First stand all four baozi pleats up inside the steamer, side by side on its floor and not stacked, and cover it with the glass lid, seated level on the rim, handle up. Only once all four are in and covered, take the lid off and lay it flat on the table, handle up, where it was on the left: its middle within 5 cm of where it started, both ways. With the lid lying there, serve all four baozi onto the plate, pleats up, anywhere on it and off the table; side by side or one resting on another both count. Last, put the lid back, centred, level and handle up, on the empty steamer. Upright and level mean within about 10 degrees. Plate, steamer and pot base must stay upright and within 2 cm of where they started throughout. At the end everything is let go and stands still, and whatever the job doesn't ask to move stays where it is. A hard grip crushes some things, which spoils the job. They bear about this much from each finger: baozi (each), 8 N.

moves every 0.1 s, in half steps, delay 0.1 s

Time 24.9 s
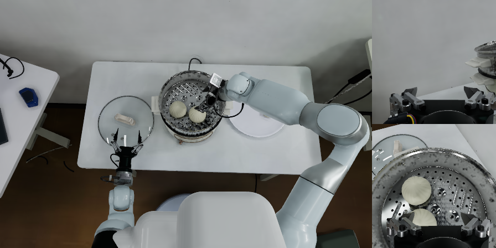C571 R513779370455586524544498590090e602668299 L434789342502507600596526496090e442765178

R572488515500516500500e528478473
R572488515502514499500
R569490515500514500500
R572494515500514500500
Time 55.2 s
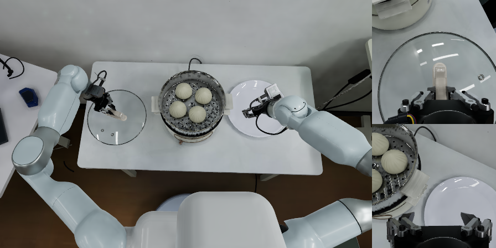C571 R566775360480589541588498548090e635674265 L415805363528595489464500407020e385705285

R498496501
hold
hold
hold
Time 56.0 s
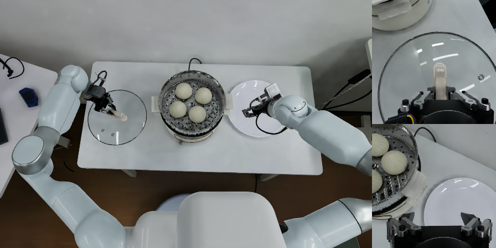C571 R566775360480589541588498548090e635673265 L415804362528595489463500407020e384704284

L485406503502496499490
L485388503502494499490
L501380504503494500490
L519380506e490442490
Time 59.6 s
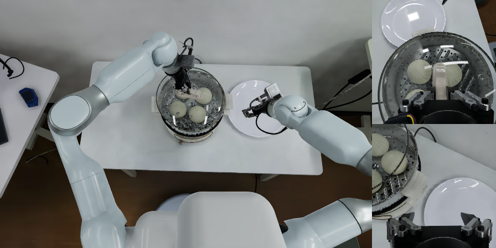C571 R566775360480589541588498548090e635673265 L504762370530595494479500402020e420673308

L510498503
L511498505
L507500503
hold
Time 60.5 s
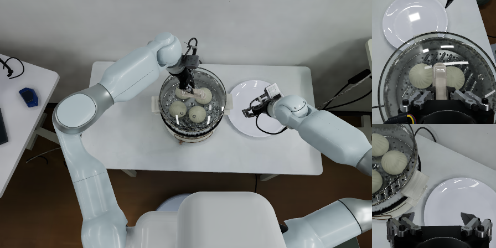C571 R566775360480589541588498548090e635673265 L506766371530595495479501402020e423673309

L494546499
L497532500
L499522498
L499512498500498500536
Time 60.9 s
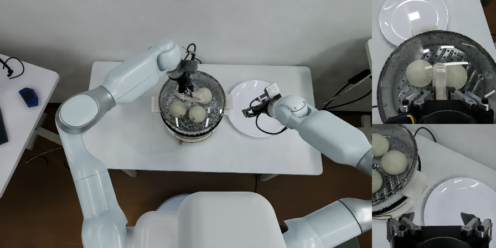C571 R566775360480589541588498548090e635673265 L505772371530595494479501402020e423676310

L499506498500500500536
L498504497498500501530
L498504497498500501511
L499504498
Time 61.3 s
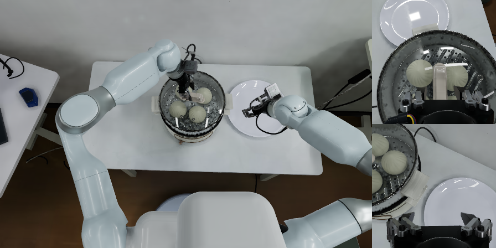C571 R566775360480589541588498548090e635673265 L505772371530595495480501402054e423676310

L499504496
L499504496
L498504497
L494486499
L488468501
L485456506
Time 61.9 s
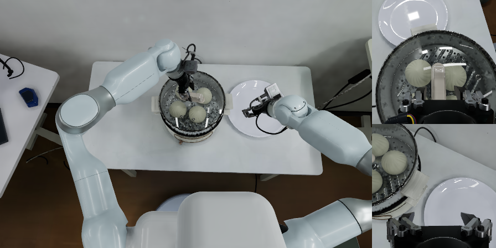C571 R566775360480589541588498548090e635673265 L504770370529595494479500402054e423675309

L485456506
L492474503
L500490503
hold
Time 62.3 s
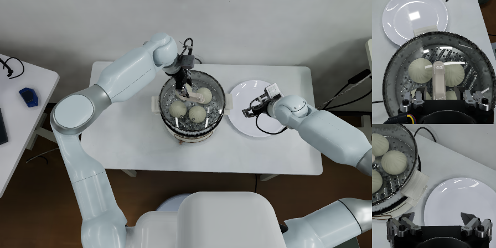C571 R566775360480589541588498548090e635673265 L502765371529595494480500402054e422673308

hold
L507516500
L513534498
L517546496
L518546497
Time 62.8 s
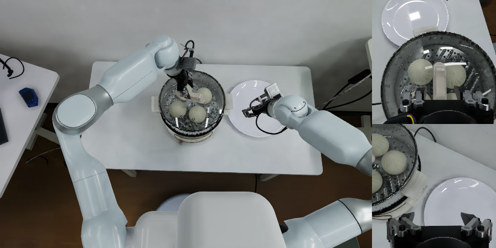C571 R566775360480589541588498548090e635673265 L505770371530595494480501402054e423675309

L509528499500500500460
L502510499500500500460
L498500504500500500460
L498500501500500500476
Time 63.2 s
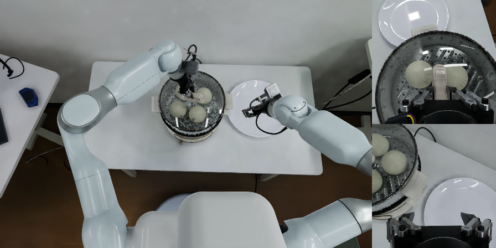C571 R566775360480589541588498548090e635673265 L506773371530595494479500402020e424677310

L498500501500500500481
L498500501500500500481
L498500501500500500481
L498478501
L498454501
L501436504
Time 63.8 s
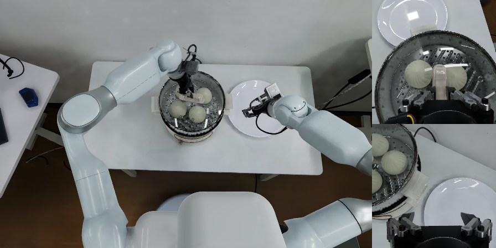C571 R566775360480589541588498548090e635673265 L505771370529596493479499402020e424675310

L506432505
L508456504
L506478505
L504490502
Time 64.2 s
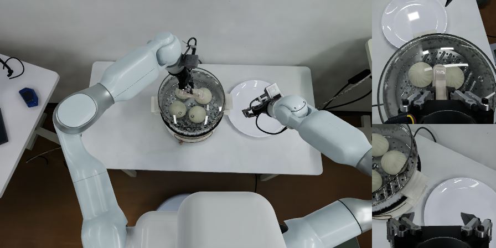C571 R566775360480589541588498548090e635673265 L505763371529596494479500402020e423672309

L506492501
L506492501
L506492501
L506492501
L503494500
L501496502
hold
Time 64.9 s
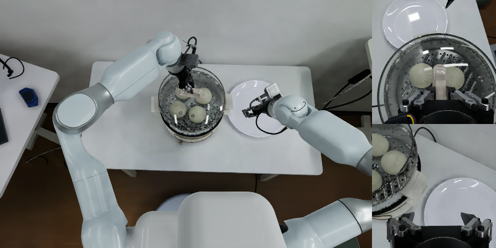C571 R566775360480589541588498548090e635673265 L506762371529595494479500402020e423671308

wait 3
L476500497
L452502494
L431504495
Re486462508 L425508491
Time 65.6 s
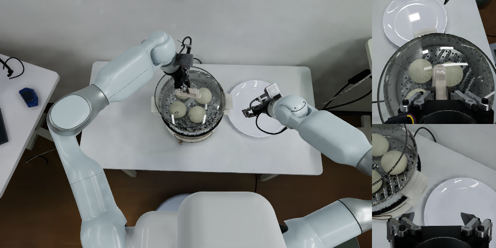C571 R566775360480589541588498548090e634672266 L498762370530595494479500402020e418671306

Re481452511 L425508491
R504498499 L424506490
L425506491
Re480458509 L425506491
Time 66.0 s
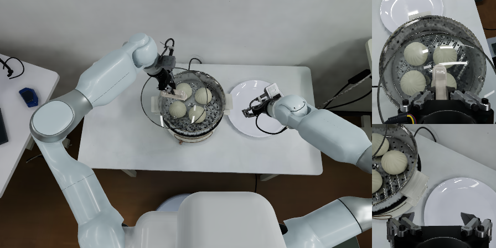C571 R566774360480589541588498548090e632667267 L483763369530595494479501402020e408671301

Re474448511 L425508491
R504498499 L425506491
L427506490
Re475460510 L427506490
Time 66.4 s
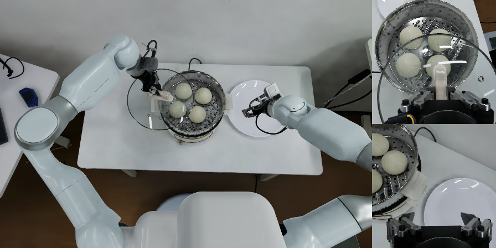C571 R566775360480589541588497548090e629663268 L469763368530595494479501402020e400671296

Re470452513 L424508490
R506498501 L425508491
L425506491
Re477468509 L425506491
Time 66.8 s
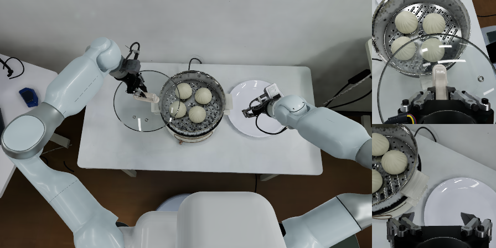C571 R566775360480589541588498548090e626658270 L454764366530595494479500402020e393672290

Re472462512 L425506494
R504498502 L425506494
L424506492e480494475
L422506494e480492475
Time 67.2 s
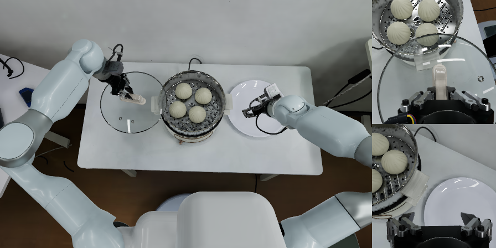C571 R566775360480589541588498548090e624655271 L440765365530595494479500402020e388673285

Re477472509 L422508494
Re475470510 L422512494
L427520493
L428526492
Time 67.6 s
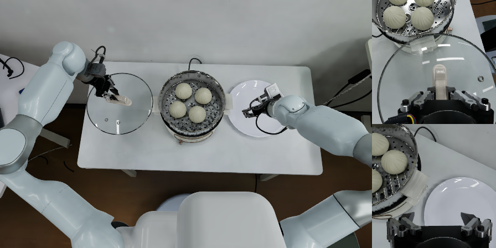C571 R566775360480589541588498548090e621652272 L425766364530595495479501402020e384673282

L434542490
Re482480505 L441554490
Re480480507 L460566492e501514504
L471574493e504514509
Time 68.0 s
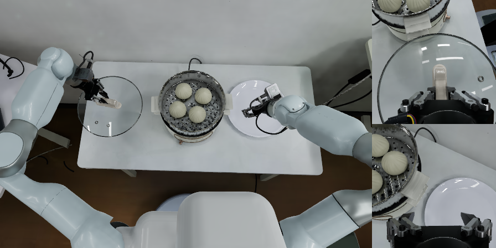C571 R566775360480589541588498548090e620651273 L415775363530595495479501402020e383677281

R477500502501492502500 L487578492
R454502501501484502500 L497580492
R438504502501480502500 L505580494
R432504501501480502500 L507578493
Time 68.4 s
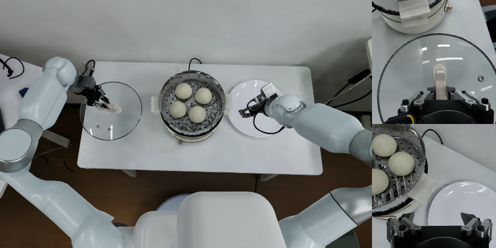C571 R559775361476588540583498555090e617650276 L414789364530595495480501402020e384681284

R432504501500480500500 L510578493
R430506501500478500500 L510580493
R430506501501478502500 L513578494
R431508499500478500500 L514576492
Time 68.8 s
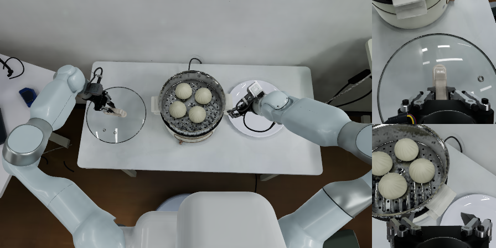C571 R545775361469588537575498567090e611650282 L417804364530595495480501402020e387688288

R431508499500478500500 L520574493e513544515
R430508501501478502500 L525574494e513548515
R430510501500480503500 L524572496
R430512501500480500500e470518533 L517570496
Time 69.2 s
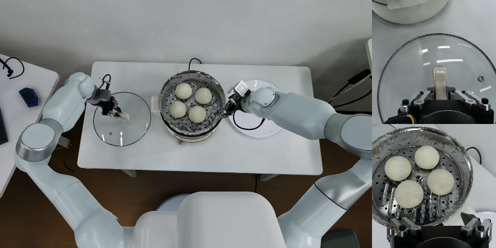C571 R532776361464587532564499577090e605651288 L422817364530595495479501402020e390695292

R430512501500478500500e470520533 L505552494
R429512496500478503500 L501534494
R431514499501478502500 L499516498500500500536
R430516498500478500500 L499508498500500500536
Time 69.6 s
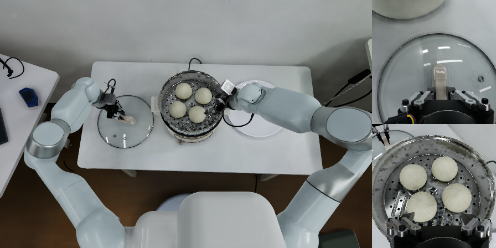C571 R518778362459587527552498585090e599655295 L423824364530595494480501402025e393700294

R430518498500478500500 L497506495500500500530
R430518498501478502500e461526532 L497506492498500501511
R456514497498486501500e478520521 L498506490
R462512495498490501500 L493488493
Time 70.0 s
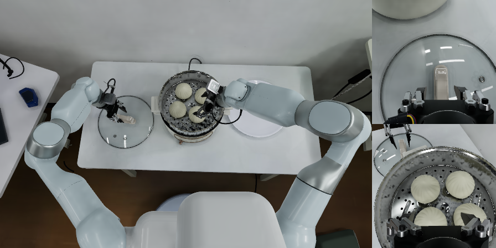C571 R507780362455587522541498591090e592658300 L423824364530595495480501402055e392699294

R460512499500488500500 L487472495
R455512495498486501500 L485464503
R471510496500490500500 L490478500
R478508496500492500500e491514509 L492484499
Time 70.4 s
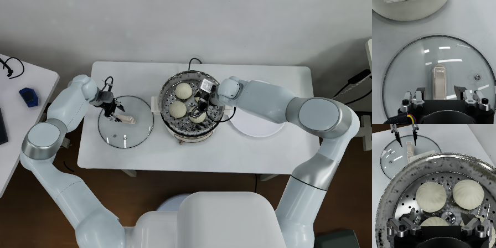C571 R500781363454587519535498594090e588661303 L421819364530595495480501402055e391697292

R478508496500492500500e494516509 L490484497
R478506496500494503500 L492484499
R482508495 L494486499
R481506494498494501500 L493488497
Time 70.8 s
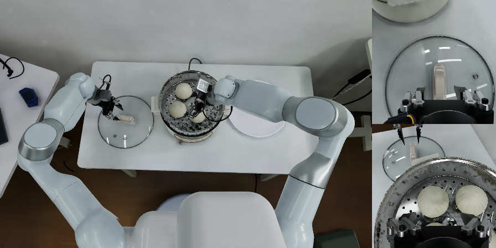C571 R497782363453586518531498595090e587663304 L420815364530595494480501402055e390695291

R481506494500494500500 L492488499
R482506495500494500500 L492488499
R487506495e499514506 L496492498e491502491
R492504496e505512504 L498498497e493506493
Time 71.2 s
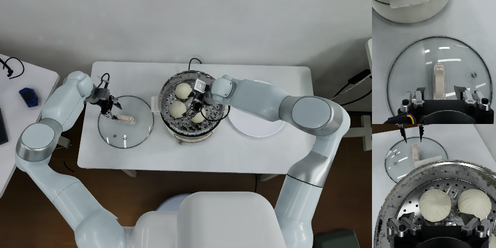C571 R495783363453587516528497596090e585664305 L418813365529596494479500402055e389694291

R497502495
R499502496 L499504496
R499504496 L498502497
R497504495 L498502497
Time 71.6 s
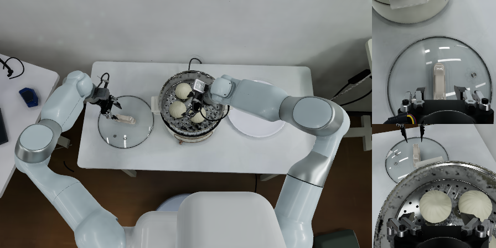C571 R494783363452586516528498596090e586665305 L419813364530595494480500402055e389695290

R499504496
R498502497
hold
hold
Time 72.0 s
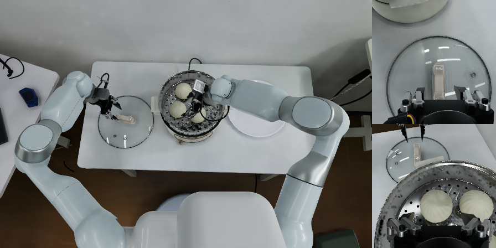C571 R494783362452586516528498596090e585666306 L419813364529595494480500402055e389695290

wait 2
R488520504
R476540507
R467558506
R463562506e480566524
R471550503e490562517
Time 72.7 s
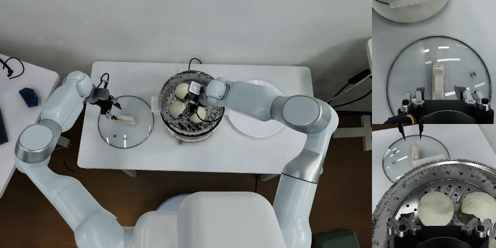C571 R489793364453587516528497596090e581672309 L419813364529595494480500402055e389695290

R477538502
R490518502500500500479
R493506500500500500479
R497500502500500500485
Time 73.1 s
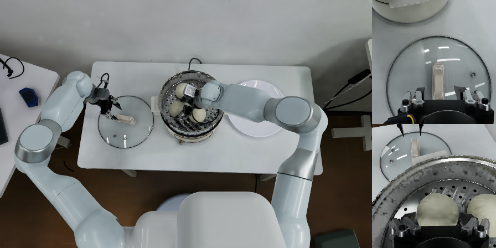C571 R486797364452586515528498596074e580678311 L419813364529595494480500402055e389695290

R498500501500500500495
hold
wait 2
R500474500
R500448500
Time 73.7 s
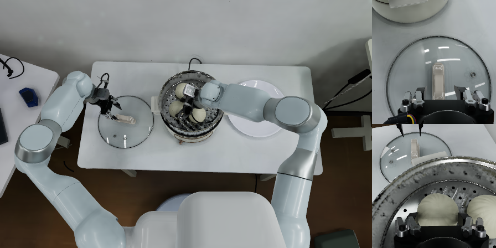C571 R486797364453587515528499596071e581677310 L419813364529595494480500402055e389695290

R503410505e533460481
R509392506e539450475
R512402511
R519424509
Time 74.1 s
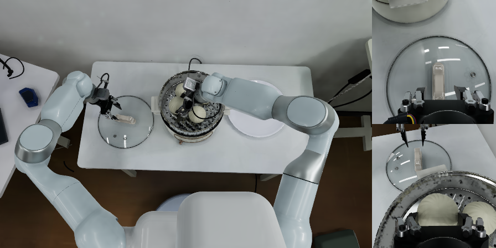C571 R487779364452587515528499596071e585670307 L419813364529595494480500402055e389695290

R513460505
R505482504
R502496499
hold
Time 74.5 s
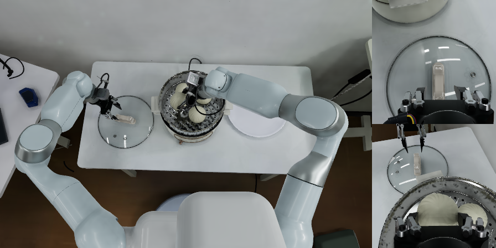C571 R489774365452586515528498596071e587666305 L419813364529595494480500402055e389695290

hold
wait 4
R523496501
R547492504500504500500
R566492510502508499500
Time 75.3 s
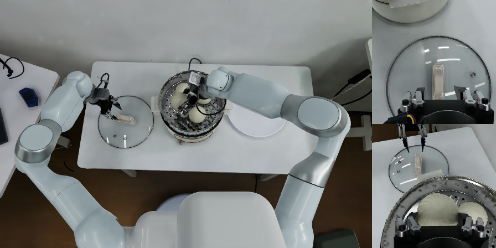C571 R493773365452586515529499596071e590665304 L419813364529595494480500402055e389695290

R570492509502506499500
R573492510500506500500
R573492510501506502500e535480473
R573492510501506502500e534480471
